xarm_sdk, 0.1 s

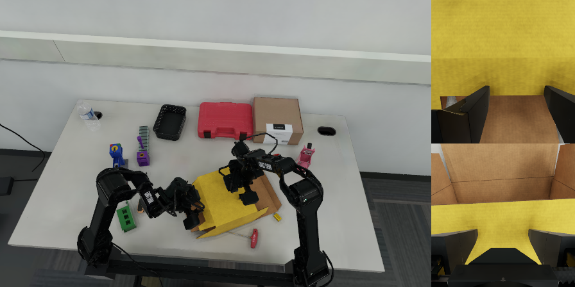R 303 -112 138, -7 20 -98, -92 -39 -1, 70. L 230 41 112, 29 -62 -73, -90 -43 0, 50. Camera -138 -41 1136, 55 3 -84, 9 -100 2
right.set_servo_cartesian([302.6, -112.1, 137.7, -179.2, 12.1, -66.8])
right.set_gripper_position(748)
left.set_servo_cartesian([230.3, 41.2, 111.9, 179.7, -43.4, -64.1])
left.set_gripper_position(532)

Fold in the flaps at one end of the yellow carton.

right.set_servo_cartesian([299.4, -113.9, 132.0, -180.1, 11.5, -66.9])
left.set_servo_cartesian([234.2, 32.8, 104.1, 179.3, -43.2, -63.8])
left.set_gripper_position(530)
